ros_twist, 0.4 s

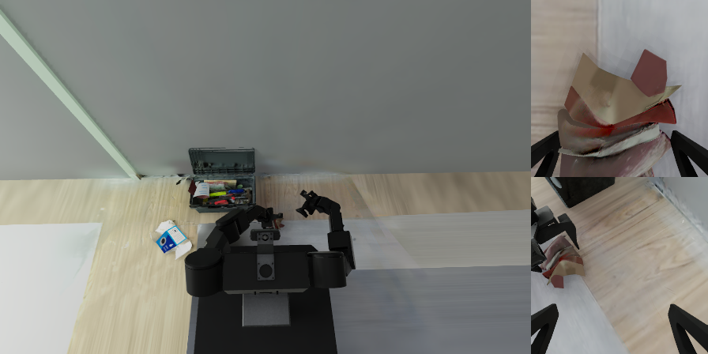R 442 -226 183, 36 53 -76, 82 -57 0, 98. L 388 -57 17, 0 -41 -91, -100 -1 0, 98. Camera -141 19 1571, 48 -2 -88, -2 -100 2

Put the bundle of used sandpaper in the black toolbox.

right_twist: {linear: {x: 0.000, y: 0.000, z: 0.000}, angular: {x: 0.00, y: 0.00, z: 0.00}}
right_gripper: {position: 0.100}
left_twist: {linear: {x: 0.003, y: 0.000, z: 0.001}, angular: {x: 0.00, y: 0.00, z: 0.00}}
left_gripper: {position: 0.082}
